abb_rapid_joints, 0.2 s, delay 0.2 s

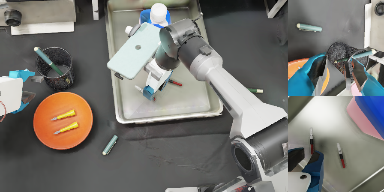R joints 22 96 -73 2 67 111, 309 -161 48, 9 2 -100, 68 -73 5, 22. L joints -6 70 -55 -2 46 48, 343 151 109, 51 -21 -83, 81 -21 55, 19. Camera 4 3 866, 34 -15 -93, -18 -98 9
T_ROB_R: MoveAbsJ [21.8,96.1,-73.1,1.8,66.6,111.5], vmax, fine, tool0;
T_ROB_R: g_MoveTo 21.8;
T_ROB_L: MoveAbsJ [-6.2,70.2,-54.9,-1.9,46.3,47.8], vmax, fine, tool0;
T_ROB_L: g_MoveTo 19.4;

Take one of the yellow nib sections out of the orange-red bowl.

T_ROB_R: MoveAbsJ [22.1,96.4,-73.7,2.1,68.1,110.8], vmax, fine, tool0;
T_ROB_R: g_MoveTo 20.9;
T_ROB_L: MoveAbsJ [-9.9,75.7,-60.7,-2.1,59.6,28.7], vmax, fine, tool0;
T_ROB_L: g_MoveTo 19.0;
